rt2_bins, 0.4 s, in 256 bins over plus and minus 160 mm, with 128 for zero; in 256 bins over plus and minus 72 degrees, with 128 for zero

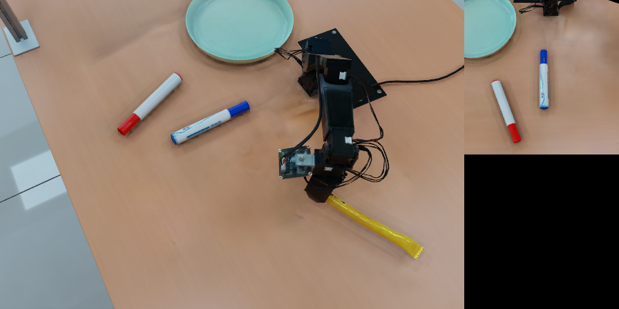R 97 157 39, 4 -1 -100, -91 -41 -4, 14. Camera 306 280 539, -23 -39 -89, -87 50 0

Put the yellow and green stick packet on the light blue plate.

0 128 129 129 129 127 128 255
